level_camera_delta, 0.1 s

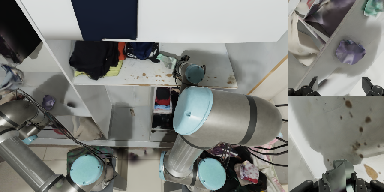R 201 771 669, -6 67 74, -47 63 -61, 43. L -785 1205 574, 12 70 70, -56 -53 63, 88. Camera 842, 0 86 51, 100 0 0

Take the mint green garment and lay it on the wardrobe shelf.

R500500500500500500460 L576436441489505467500
